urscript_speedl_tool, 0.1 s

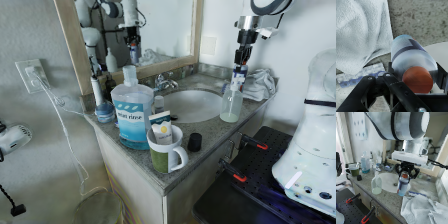R 339 216 769, 1 100 0, -66 0 -75, 58. Camera 379, -1 50 87, 100 1 0

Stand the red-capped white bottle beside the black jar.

speedl(in_tool([-0.056, 0.135, -0.021, -0.02, -0.02, -0.35]), a=5)
rq_move(205)
